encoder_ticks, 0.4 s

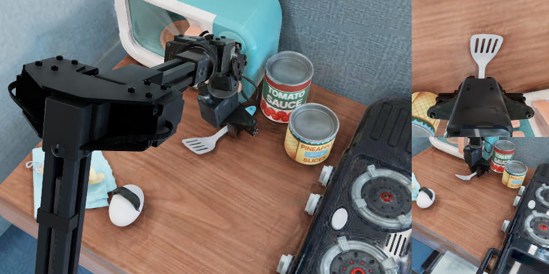R joints 13 33 1 -4 46 -155, 408 82 15, 17 -2 -99, 17 99 0, 16. Camera 18 -142 590, 49 33 -80, 56 -83 0
2195,2426,2054,2003,2568,285,16

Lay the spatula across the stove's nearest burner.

2160,2260,2222,1999,2573,322,0
